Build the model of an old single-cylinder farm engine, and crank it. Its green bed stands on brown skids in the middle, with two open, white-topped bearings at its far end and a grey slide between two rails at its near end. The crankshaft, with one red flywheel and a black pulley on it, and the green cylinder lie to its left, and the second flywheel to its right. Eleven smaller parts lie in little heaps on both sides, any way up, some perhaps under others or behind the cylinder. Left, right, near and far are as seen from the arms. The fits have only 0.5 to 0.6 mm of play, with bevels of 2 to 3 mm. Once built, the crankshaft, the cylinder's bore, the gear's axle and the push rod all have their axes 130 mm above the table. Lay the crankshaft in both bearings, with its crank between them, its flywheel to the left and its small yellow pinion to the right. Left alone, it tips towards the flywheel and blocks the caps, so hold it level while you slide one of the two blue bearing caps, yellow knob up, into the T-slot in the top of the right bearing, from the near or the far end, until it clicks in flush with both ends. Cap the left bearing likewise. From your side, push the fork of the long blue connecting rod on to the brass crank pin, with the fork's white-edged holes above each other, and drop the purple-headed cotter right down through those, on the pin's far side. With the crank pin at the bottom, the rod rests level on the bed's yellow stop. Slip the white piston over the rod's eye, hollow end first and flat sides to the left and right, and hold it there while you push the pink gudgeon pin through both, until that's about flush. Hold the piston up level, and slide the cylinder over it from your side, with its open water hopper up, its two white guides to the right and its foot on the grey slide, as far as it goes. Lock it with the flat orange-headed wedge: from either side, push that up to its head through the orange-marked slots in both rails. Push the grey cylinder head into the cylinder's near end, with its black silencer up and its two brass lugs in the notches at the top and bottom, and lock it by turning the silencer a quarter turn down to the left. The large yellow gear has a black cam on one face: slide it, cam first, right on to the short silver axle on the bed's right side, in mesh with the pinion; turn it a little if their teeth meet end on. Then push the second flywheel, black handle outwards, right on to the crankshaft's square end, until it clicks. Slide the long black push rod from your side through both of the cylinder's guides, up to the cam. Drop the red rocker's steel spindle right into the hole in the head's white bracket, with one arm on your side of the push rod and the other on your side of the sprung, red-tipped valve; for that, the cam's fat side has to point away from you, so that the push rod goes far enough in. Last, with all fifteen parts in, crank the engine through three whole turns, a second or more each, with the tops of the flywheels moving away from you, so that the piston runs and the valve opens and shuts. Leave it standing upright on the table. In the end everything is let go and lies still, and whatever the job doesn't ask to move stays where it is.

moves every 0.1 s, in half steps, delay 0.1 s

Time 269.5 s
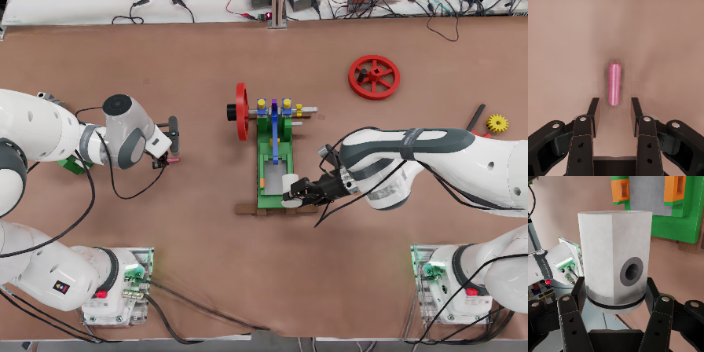C571 R509723306422561484563578492060e620595274 L407755354500600500515500401034e388597287

R435536538504494512490
R453530547502496508490
R463516541500498508490
R469508537500498508490
